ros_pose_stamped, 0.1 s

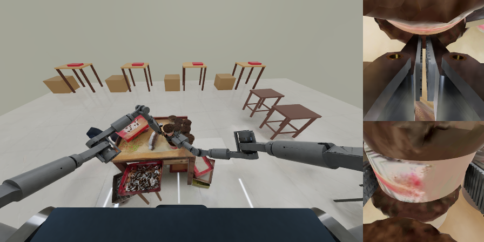R 658 98 77, 76 57 -31, 60 -80 0, 71. L 656 167 73, 15 -34 -93, -92 -39 0, 3. Base. Camera 57 2 745, 75 0 -66, 0 -100 0
right_pose: {position: {x: 0.6583, y: 0.0978, z: 0.0774}, orientation: {x: -0.766, y: -0.256, z: -0.559, w: 0.187}}
right_gripper: {position: 0.0712}
left_pose: {position: {x: 0.6558, y: 0.1667, z: 0.0728}, orientation: {x: 0.818, y: -0.544, z: 0.159, w: 0.103}}
left_gripper: {position: 0.0028}
base: {forward: 0.0000, left: 0.0000, turn_left: 0.000}

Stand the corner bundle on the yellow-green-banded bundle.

right_pose: {position: {x: 0.6583, y: 0.0976, z: 0.0768}, orientation: {x: -0.767, y: -0.255, z: -0.558, w: 0.187}}
right_gripper: {position: 0.0806}
left_pose: {position: {x: 0.6560, y: 0.1666, z: 0.0729}, orientation: {x: 0.818, y: -0.544, z: 0.159, w: 0.103}}
left_gripper: {position: 0.0033}
base: {forward: -0.0001, left: 0.0000, turn_left: 0.001}
